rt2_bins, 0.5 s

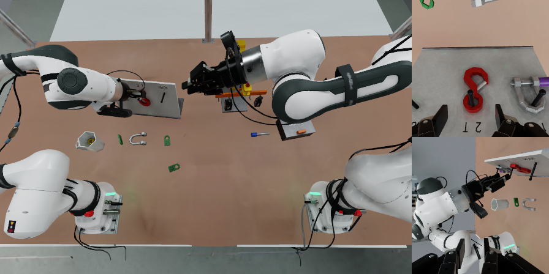R 289 75 456, -3 90 -43, 4 -43 -90, 30. L 420 336 227, 46 -8 -88, 14 99 -1, 67. Camera -53 19 935, 36 1 -93, -1 -100 -1

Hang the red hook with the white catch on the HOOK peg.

0 128 128 128 128 128 128 167 128 128 128 128 128 128 61
